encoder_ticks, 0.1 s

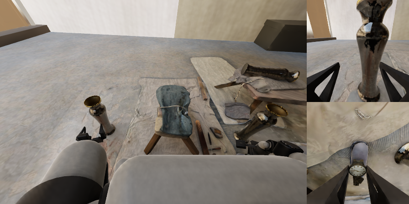R joints 51 77 35 -110 -13 19 -62, 272 -512 64, -3 -6 -100, 90 -43 0, 38. L joints 37 14 25 -95 24 -39 -19, 402 414 169, 96 22 18, 23 -97 0, 90. Torso joints 19. Base. Camera 64 60 731, 70 0 -71, 0 -100 1
2624,2923,2443,792,1900,2259,1343,38,2472,2209,2330,962,2324,1604,1833,90,19,0,0,2048

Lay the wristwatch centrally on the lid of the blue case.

2598,2923,2391,814,1900,2256,1361,34,2472,2209,2330,962,2324,1604,1833,90,19,0,0,2048
